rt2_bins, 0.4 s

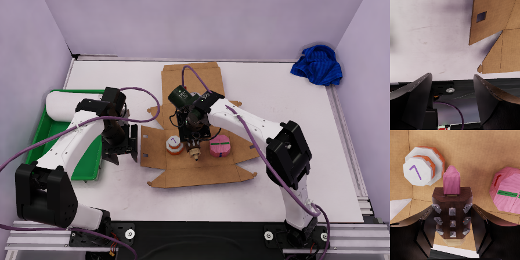R 297 28 102, 32 17 -93, 24 -97 -9, 46. L 214 237 116, 9 -11 -99, 9 -99 12, 59. Camera -178 9 943, 52 1 -85, 1 -100 0

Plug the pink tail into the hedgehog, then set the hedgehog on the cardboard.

0 124 130 120 129 131 127 251 128 128 128 127 128 127 92
